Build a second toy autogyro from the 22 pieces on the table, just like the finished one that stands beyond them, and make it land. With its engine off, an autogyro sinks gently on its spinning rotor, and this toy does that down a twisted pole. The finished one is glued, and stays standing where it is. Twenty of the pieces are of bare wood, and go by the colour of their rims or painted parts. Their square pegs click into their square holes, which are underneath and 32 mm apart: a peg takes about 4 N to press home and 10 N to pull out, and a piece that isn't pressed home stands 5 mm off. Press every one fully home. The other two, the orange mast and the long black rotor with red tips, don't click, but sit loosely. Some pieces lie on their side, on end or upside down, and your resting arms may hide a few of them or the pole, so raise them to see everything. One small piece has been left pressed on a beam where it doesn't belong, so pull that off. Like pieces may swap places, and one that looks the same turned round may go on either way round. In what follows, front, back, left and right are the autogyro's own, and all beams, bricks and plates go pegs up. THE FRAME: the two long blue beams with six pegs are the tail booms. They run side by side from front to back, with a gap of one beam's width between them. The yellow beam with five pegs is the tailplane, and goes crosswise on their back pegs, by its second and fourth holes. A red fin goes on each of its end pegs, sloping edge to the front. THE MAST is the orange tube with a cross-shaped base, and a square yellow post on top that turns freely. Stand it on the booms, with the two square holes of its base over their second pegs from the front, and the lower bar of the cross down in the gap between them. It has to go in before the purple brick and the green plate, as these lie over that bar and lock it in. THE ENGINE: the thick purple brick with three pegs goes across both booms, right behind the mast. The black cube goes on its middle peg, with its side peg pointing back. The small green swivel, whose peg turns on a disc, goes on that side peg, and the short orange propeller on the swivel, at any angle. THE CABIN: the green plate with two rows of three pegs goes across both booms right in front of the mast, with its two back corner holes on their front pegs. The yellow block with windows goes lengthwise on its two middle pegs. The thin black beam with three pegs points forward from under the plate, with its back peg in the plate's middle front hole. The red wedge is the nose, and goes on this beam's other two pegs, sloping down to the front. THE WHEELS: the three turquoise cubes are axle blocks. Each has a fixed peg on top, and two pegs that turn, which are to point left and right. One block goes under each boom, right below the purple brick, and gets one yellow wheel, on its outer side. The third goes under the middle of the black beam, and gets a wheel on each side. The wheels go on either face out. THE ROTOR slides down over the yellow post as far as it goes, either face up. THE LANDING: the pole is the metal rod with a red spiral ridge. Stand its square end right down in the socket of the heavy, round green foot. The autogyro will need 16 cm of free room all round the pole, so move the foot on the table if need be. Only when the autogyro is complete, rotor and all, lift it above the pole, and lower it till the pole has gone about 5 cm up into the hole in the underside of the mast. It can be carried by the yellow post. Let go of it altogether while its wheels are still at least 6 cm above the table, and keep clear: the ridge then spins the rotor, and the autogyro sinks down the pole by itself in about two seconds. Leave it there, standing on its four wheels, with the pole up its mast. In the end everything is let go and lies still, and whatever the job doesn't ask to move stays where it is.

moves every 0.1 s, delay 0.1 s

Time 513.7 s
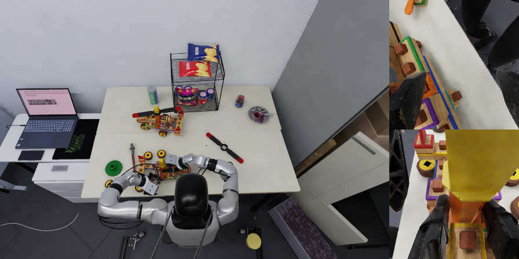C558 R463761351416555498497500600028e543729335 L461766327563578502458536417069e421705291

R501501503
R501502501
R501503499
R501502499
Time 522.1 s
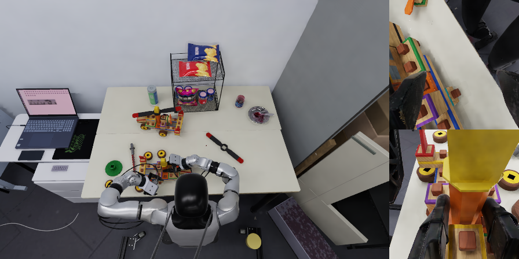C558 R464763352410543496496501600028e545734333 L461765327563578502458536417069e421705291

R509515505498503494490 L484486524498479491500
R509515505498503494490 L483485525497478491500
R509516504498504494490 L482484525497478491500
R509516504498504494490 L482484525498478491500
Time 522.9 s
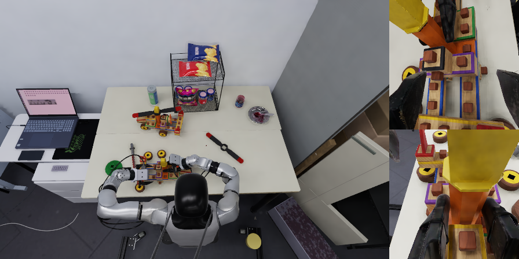C558 R464763352410543496496501600028e545734333 L450757342569565530509534406069e421705290

R504509501499502492490 L480484526498477492500
R499502498501501489490 L480483526498478492500
R498499497501501489490 L480483526498478492500
R498498497501501492490 L480482527499478491500
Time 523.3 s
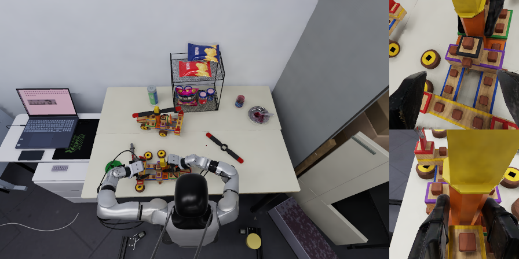C558 R463763352413549497497500600028e544732334 L444752350565561546537527411069e421704289

R499488498500501496490 L480482527499477491500
R499477498 L480481528499477491500
R510470502496500500490 L481482526499479492500
R518464507493500504490 L482482524499480493500
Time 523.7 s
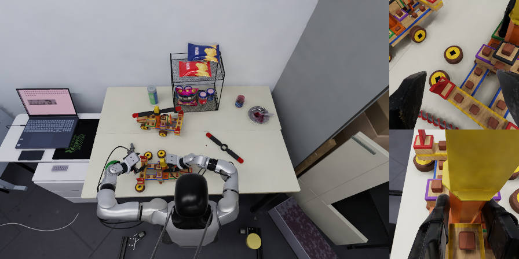C558 R465762352418558499499501600028e544728335 L438747359557556560561520423069e421704289

R514465506494499506490 L486486519500485495500
R516469505492499506490 L487487518500485494500
R521471507490501506490 L486485520500484494500
R520474510491502505490 L488485518500486494500
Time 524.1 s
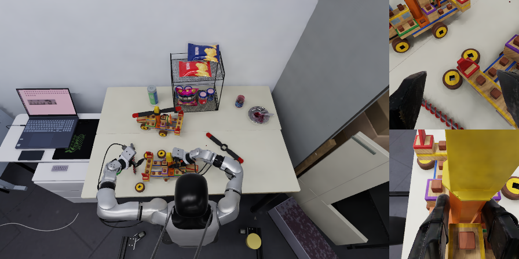C558 R474756355418558496503511599028e549724335 L433744365548554569576513437069e421703290

R521476511491504505490 L486485520500485494500
R523477510489504506490 L484483522500482493500
R517480508492504505490 L488486518500486495500
R518482510492505506490 L487485518500486494500
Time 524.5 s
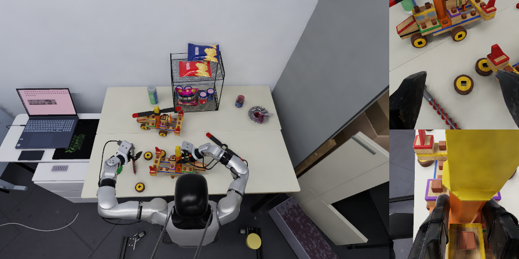C558 R484753360418557496512524596028e555721334 L428741371538553576588506452069e421704291

R520482509490506506490 L484483521500483493500
R527483514488509507490 L489495510498493498500
R528485515488511506490 L495511494497506505500
R526487512488511507490 L499520484496516510500
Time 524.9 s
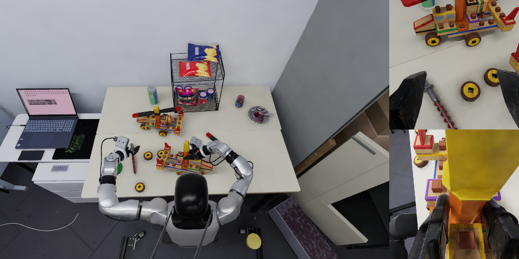C558 R494752365417556498523536591028e559719332 L424739375531554579593500464069e421705294

R525488512489511508490 L500522482497519512500
R525490513489512508490 L500519482497519512500
R524491514490512507490 L501520482497519512500
R524494514491513507490 L501519482496519512500
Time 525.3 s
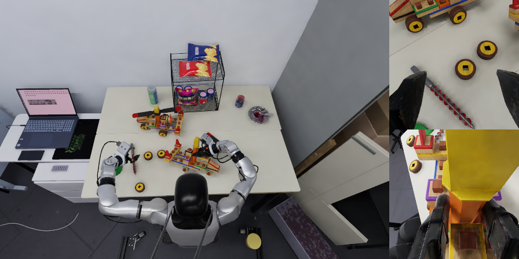C558 R505753369416555504536549579028e563719330 L425748368540562567583507444069e421706294

R525497514492513506490 L501519482496519512500
R519508512494511506490 L501518481496519512500
R512515510496508505490 L501518481496519512500
R504508506499504505490 L501518481496520512500
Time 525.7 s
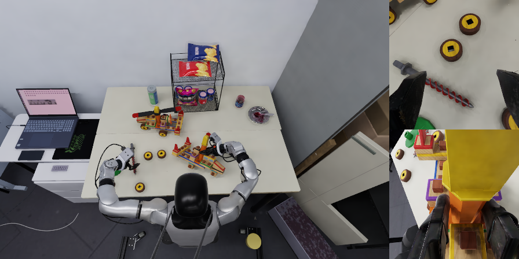C558 R515758374417555512548558566028e564721328 L426756360546572553567512426069e421707294

R498497504502500504490 L500518481496520512500
R497496502 L499517481496519512500
R497496502 L500517481495519512500
R497496501 L500517480495519512500
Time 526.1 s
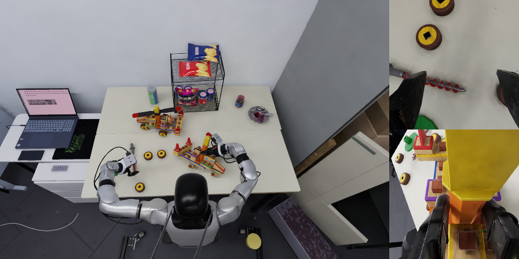C558 R516760374416553514548560564028e564722328 L427762353547580537546514412069e421708295

R497496501 L500517480495519512500
R497496501 L500516479495519511500
R498496501 L501516480495520511500
R498496500 L502515479494520511500
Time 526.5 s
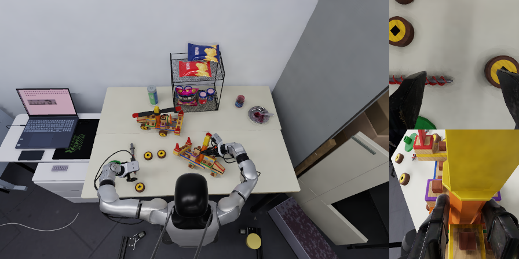C558 R516760375416553514548559565028e564722328 L427768346542588522523512404069e421709295

R499497500 L501514479494520511500
R499497500 L500509486496513508500
R499497500 L500507488497512507500
R499497500 L501507489497512506500
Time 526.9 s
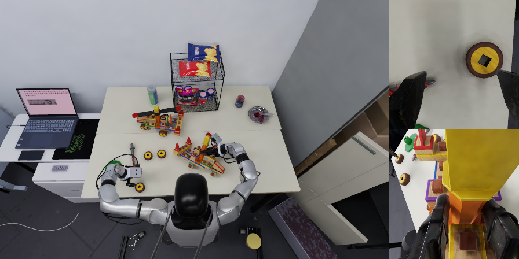C558 R515760375416552514548559565028e564722328 L428772339536593508503507400069e421709296

R499498500 L500506489498512507500
R499498500 L499503493499508505500
R499498500 L500502494499507504500
R499498500 L499502494499507504500
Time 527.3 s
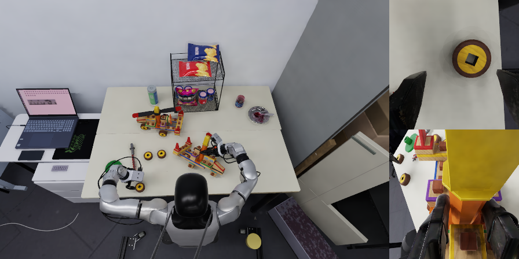C558 R515760375416552514548559565028e564722328 L428774336531595501491504400069e421709295

L500502493499508505500
L500501493499508505500
L499501494499508505500
L498501497499506504500
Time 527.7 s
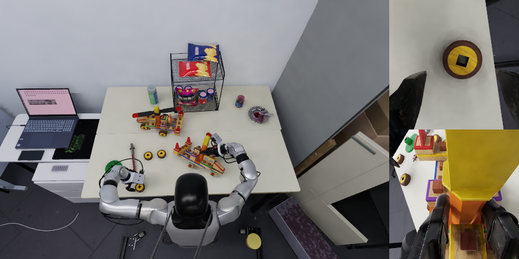C558 R515760375416552514547559565028e564722328 L429775333527596496482501402069e421709295

L498500499500503502500
hold
hold
hold
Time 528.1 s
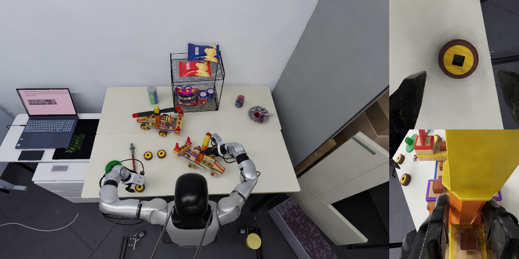C558 R515760375416552514547559565028e564722328 L428776332525597495479500402069e421708295

hold
hold
L501505501
L502512501500499501500
L503519500
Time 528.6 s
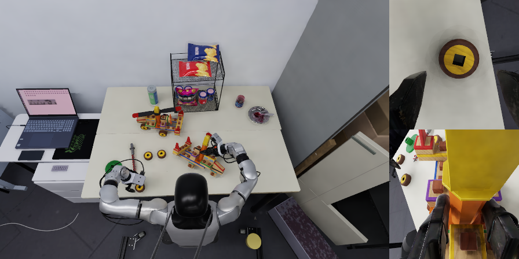C558 R515759375416552514547559565028e564722328 L428776332524597495479500402069e421709295

L504523498
L503522498
L502519498
L500514499
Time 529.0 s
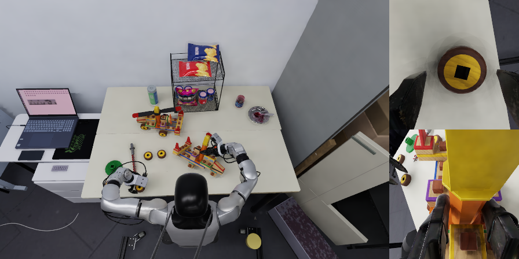C558 R515759375416552514547559565028e564722328 L430783332524597495479500402069e421711297

L499510499
L499506499
L499504499
L499503498
